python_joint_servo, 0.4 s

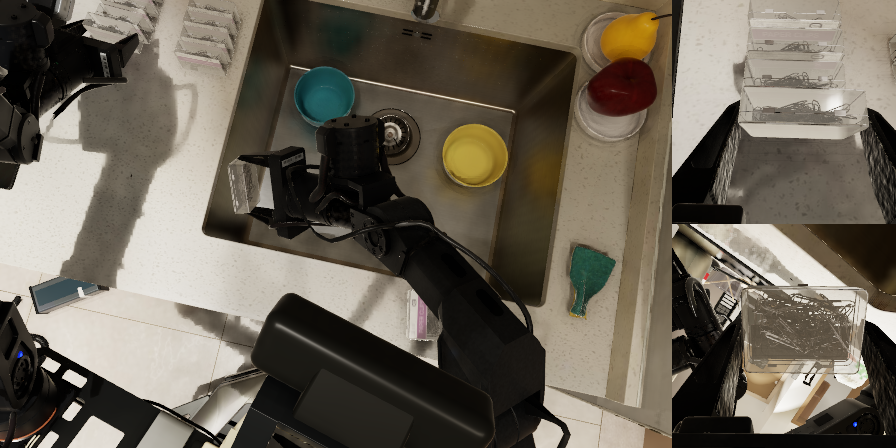R joints 52 144 -134 22 25 91, 324 204 274, -13 85 -50, -72 -43 -54, 66. L joints 27 101 -36 -59 -18 -3, 427 484 272, 80 15 -58, 19 -98 1, 67. Camera 241 33 903, 14 7 -99, 45 -89 0
right.servo_j([0.913, 2.511, -2.331, 0.391, 0.432, 1.594])
right.gripper.move(0.066)
left.servo_j([0.464, 1.769, -0.622, -1.035, -0.310, -0.051])
left.gripper.move(0.067)

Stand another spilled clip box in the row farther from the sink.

right.servo_j([0.905, 2.483, -2.160, 0.147, 0.547, 1.809])
right.gripper.move(0.055)
left.servo_j([0.455, 1.842, -0.640, -1.075, -0.297, -0.052])
left.gripper.move(0.054)
